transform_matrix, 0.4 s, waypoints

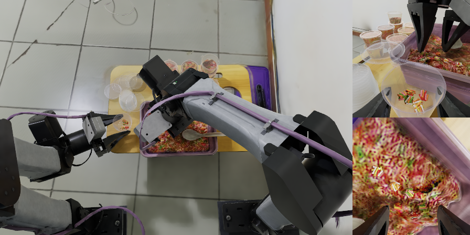R 257 9 74, 5 19 -98, 75 64 16, 48. L 249 130 75, 40 -90 -15, -92 -40 1, 44. Camera 60 1 727, 30 -3 -95, -4 -100 2
right matrix: -0.654 0.755 0.050 0.257 0.748 0.636 0.190 0.009 0.111 0.161 -0.981 0.074; gripper: 0.048
left matrix: 0.069 -0.915 0.397 0.249 -0.139 -0.402 -0.905 0.130 0.988 0.007 -0.155 0.075; gripper: 0.044

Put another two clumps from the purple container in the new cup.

right matrix: -0.652 0.758 0.032 0.256 0.750 0.638 0.173 0.007 0.111 0.137 -0.984 0.063; gripper: 0.049
left matrix: 0.070 -0.916 0.396 0.249 -0.141 -0.402 -0.905 0.130 0.988 0.008 -0.157 0.075; gripper: 0.043
